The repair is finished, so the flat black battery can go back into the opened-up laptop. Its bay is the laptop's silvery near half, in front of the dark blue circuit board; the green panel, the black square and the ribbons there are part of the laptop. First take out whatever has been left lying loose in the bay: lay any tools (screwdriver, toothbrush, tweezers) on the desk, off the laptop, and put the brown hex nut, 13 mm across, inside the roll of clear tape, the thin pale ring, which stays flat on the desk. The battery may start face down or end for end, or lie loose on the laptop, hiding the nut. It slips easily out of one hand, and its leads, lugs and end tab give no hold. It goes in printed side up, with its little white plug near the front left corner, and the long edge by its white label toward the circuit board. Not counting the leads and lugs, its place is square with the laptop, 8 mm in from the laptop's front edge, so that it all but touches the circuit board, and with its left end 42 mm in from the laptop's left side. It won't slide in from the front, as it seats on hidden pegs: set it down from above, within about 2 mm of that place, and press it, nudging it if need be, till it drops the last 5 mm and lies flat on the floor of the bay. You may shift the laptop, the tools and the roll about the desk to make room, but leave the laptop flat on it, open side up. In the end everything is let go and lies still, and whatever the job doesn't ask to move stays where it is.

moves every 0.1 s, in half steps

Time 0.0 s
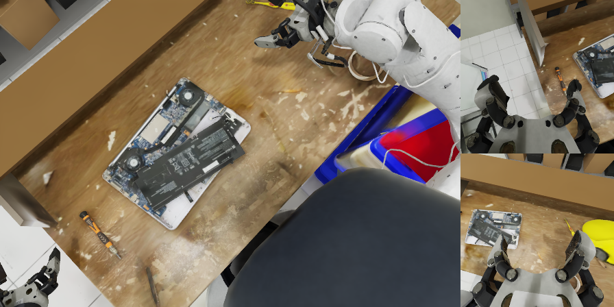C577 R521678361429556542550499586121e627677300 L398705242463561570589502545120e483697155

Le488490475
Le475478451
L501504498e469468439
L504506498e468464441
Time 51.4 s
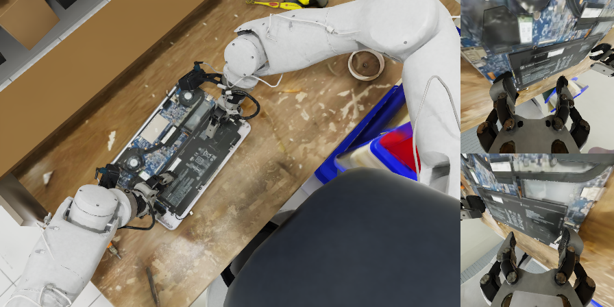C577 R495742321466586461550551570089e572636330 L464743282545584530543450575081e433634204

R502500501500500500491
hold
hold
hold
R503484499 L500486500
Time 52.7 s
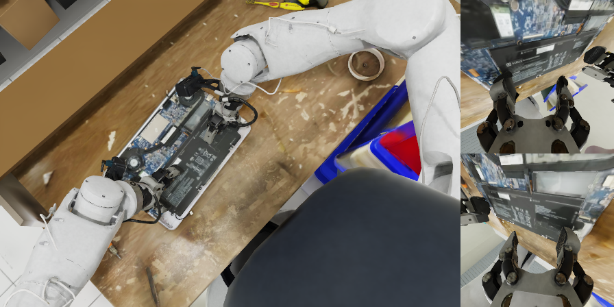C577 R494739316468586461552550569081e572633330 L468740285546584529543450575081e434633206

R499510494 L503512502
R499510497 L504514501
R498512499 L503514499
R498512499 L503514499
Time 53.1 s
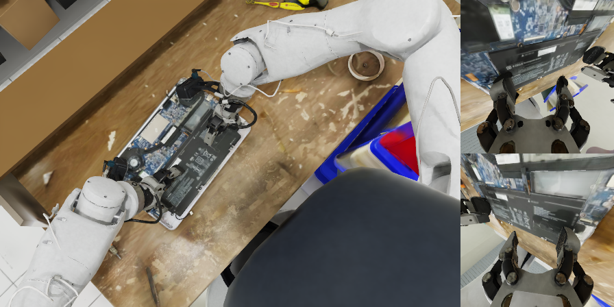C577 R494742316468586461552550569081e572634330 L469742285547583529543449575081e434635207

R499508497e504512501 L500508500
Re506508502 L501506498
L500504500
hold
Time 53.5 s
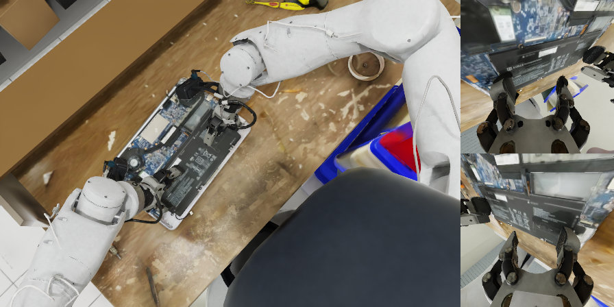C577 R493742316467586461551550569081e572636330 L469743285547583529543449575081e434635207

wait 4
R501478498 L501480498
R501456498 L501458498
R508420513504500505500 L494420488504500501500
R521396526506500509500 L485396475508500503500
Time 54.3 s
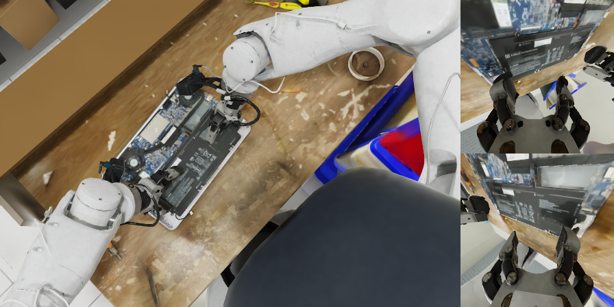C577 R496732316467586462551550570081e579630331 L468733282546583530544449574081e432629201

R542398544511500512500 L475398448514500505500
R560410554513500516500e624476493 L470410431519500508500
R556432546511502512500e610494489 L475436431515500506500
R537446535506502512500 L484448450512500504500
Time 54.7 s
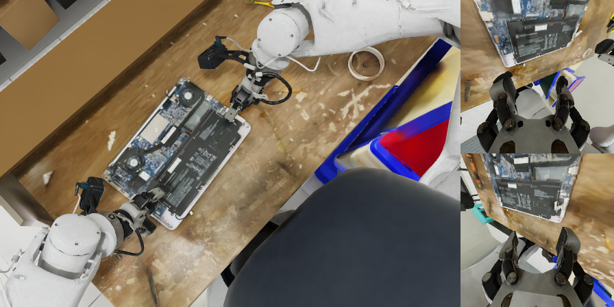C577 R507717325460586468548549573081e598625330 L463717270543582538546444569081e428618183

R514468515504500508500 L492472477506500502500
R503486507 L497488493
R497496501
R498498503
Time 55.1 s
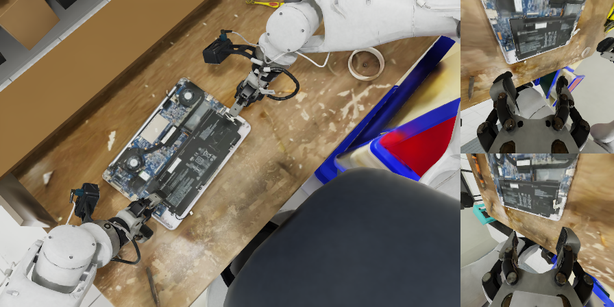C577 R508714326458585469547549573081e602625329 L462715268542581540546443568081e428616178

R498498503
R498496503
R498496503
hold
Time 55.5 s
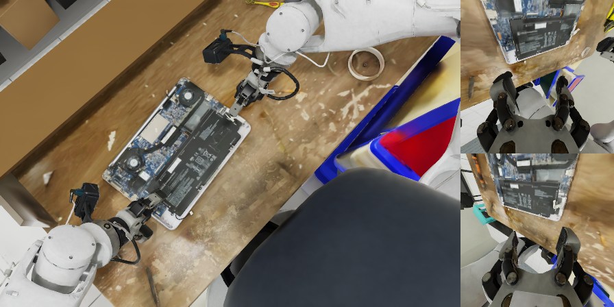C577 R508714326458585469547549573081e602625329 L462715268542581540546443568081e428616178

hold
hold
hold
hold
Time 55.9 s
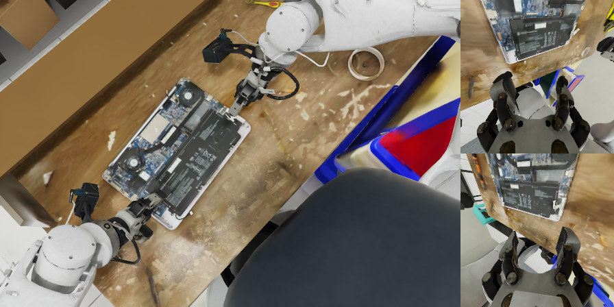C577 R508714326458585469547549574081e602625329 L462715268542581540546443568081e428616178

hold
hold
hold
hold
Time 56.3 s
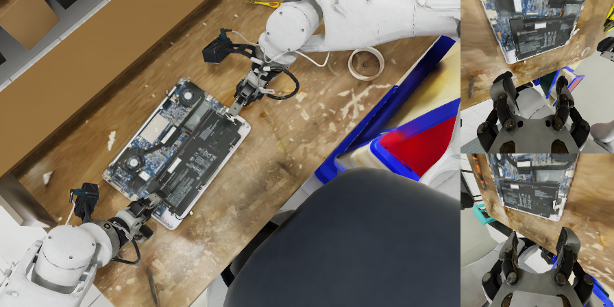C577 R508714326458585469547549574081e602625329 L462715268542581540546443568081e428616178

done
